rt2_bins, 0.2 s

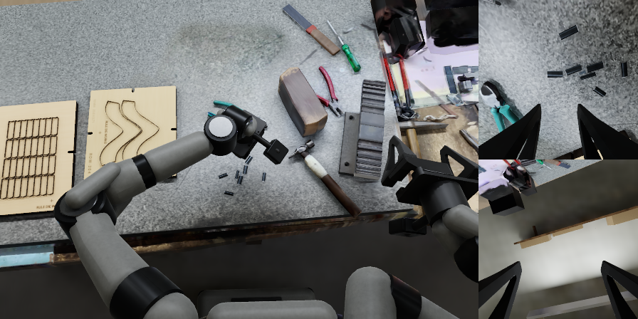R 277 -241 428, 93 1 -36, 9 96 28, 89. L 440 34 71, 0 1 -100, -82 57 1, 39. Camera 8 39 1068, 37 1 -93, -2 -100 -2

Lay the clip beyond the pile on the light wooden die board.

0 128 128 128 128 128 128 3 130 128 119 128 128 128 142
